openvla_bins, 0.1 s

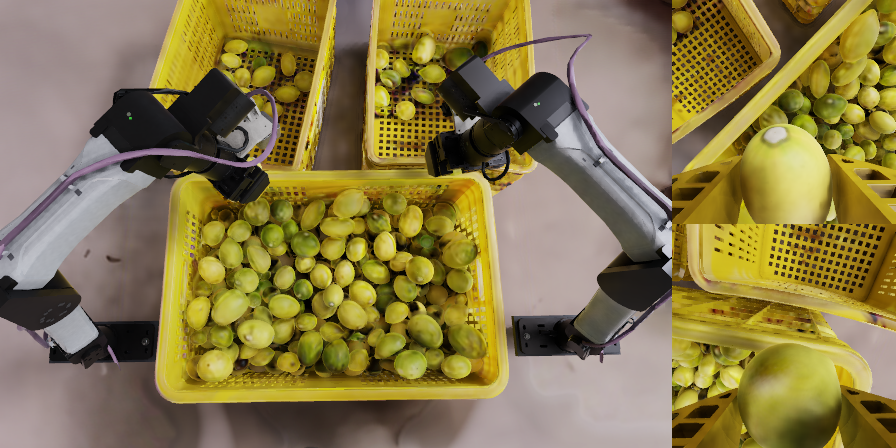R 206 -108 734, -11 12 99, 98 -17 12, 56. L -150 -82 693, 24 10 96, 73 64 -25, 51. Camera 1070, 1 -22 -98

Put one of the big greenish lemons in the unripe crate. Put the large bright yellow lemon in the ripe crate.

128 119 131 129 126 128 134 126 118 132 130 129 125 120
